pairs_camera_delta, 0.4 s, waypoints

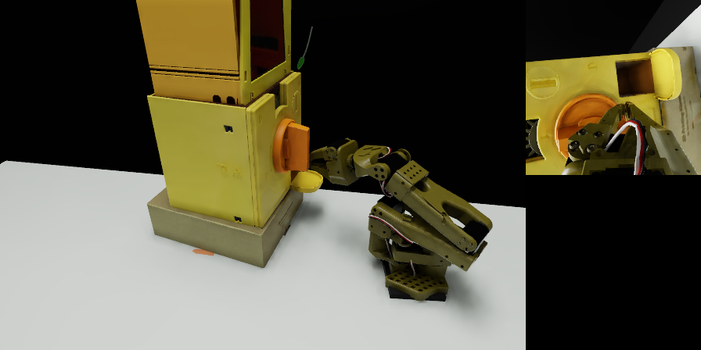R 80 -35 639, -64 -11 76, 21 93 31, 0. Camera 446, -5 -86 -50

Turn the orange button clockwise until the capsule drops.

position x=-8 y=+17 z=-8 rotation rx=-4.2 ry=-0.9 rz=-4.7
